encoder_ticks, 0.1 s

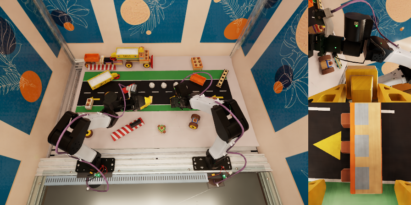R joints 26 98 54 -19 12 20, 358 -173 31, 48 0 -88, 4 -100 2, 76. L joints -27 89 31 61 54 -73, 266 22 206, 16 -99 3, -33 -3 94, 31. Camera -166 -1 943, 50 -1 -87, -1 -100 0
2341,3162,2664,1828,2187,2279,76,1743,3060,2396,2746,2664,1217,31

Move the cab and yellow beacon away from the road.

2336,3180,2670,1849,2187,2269,77,1743,3060,2396,2746,2664,1217,0
